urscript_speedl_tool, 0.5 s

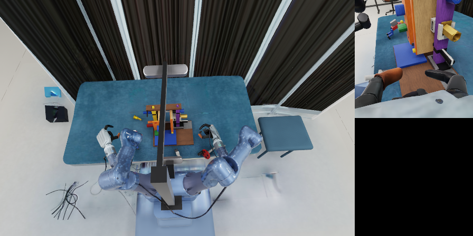R 138 1115 499, -94 29 18, 21 8 97, 34, tips 2 99 115, -8 128 135, -13 79 74, -29 85 66, -47 88 59. L -399 1076 491, 50 50 71, -71 -24 66, 51, tips 0 95 122, 14 141 136, 23 76 91, 36 82 75, 55 87 71. Camera 1265, -1 88 48, 100 1 0

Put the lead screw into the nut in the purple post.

speedl(in_tool([-0.063, -0.069, -0.056, -0.18, -0.06, 0.14]), a=5) # right
rq_move(179) # right
set_thumb([0.000, 0.000, 0.000]) # right
set_index([0.000, 0.000, 0.000]) # right
set_middle([0.000, 0.000, 0.000]) # right
set_ring([0.000, 0.000, 0.000]) # right
set_little([0.000, 0.000, 0.000]) # right
speedl(in_tool([0.000, 0.000, 0.000, 0.00, 0.00, 0.00]), a=5) # left
rq_move(117) # left
set_thumb([0.000, -0.002, 0.002]) # left
set_index([0.000, 0.000, 0.000]) # left
set_middle([0.000, 0.000, 0.000]) # left
set_ring([0.000, 0.000, 0.000]) # left
set_little([0.000, 0.000, 0.000]) # left
